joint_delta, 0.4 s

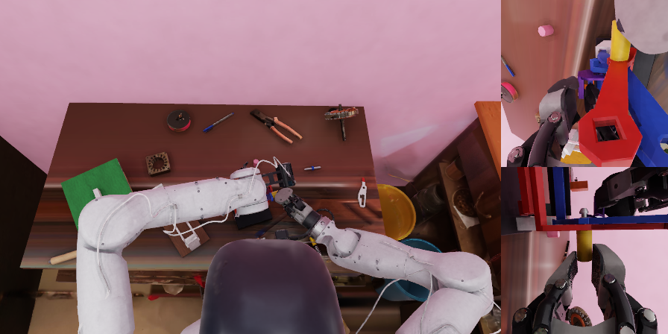R joints 1 -37 -39 -103 -106 38 10, 478 -93 110, 67 74 -6, 6 2 100, 16. L joints -19 -78 17 -87 13 3 -63, 495 -15 136, 43 -9 -90, -89 -23 -40, 6. Camera 78 14 1111, 45 -2 -90, -1 -100 1

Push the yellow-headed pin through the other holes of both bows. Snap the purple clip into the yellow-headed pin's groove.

R500500500500500500500484 L504494504493505515497494
